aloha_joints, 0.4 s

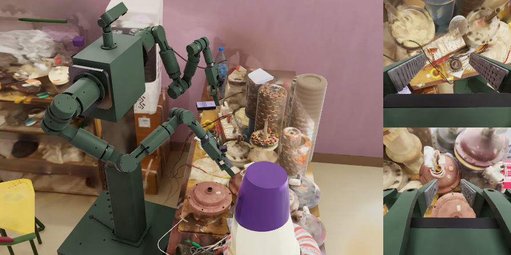R joints 145 -104 35 69 18 -83 -143, 590 -67 182, 52 21 -83, 38 -93 0, 49. L joints -109 -87 109 -139 -7 139 -24, 394 424 216, 30 -3 -95, -1 -100 3, 85. Camera 910 -1475 1389, -28 78 -56, 94 34 0
[-1.897, -1.526, 1.900, -2.434, -0.118, 2.430, -0.419, 1.00, 2.527, -1.809, 0.614, 1.206, 0.309, -1.447, -2.498, 0.58]

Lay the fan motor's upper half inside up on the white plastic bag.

[-1.897, -1.526, 1.900, -2.434, -0.118, 2.430, -0.419, 1.00, 2.536, -1.809, 0.622, 1.133, 0.343, -1.431, -2.516, 0.60]
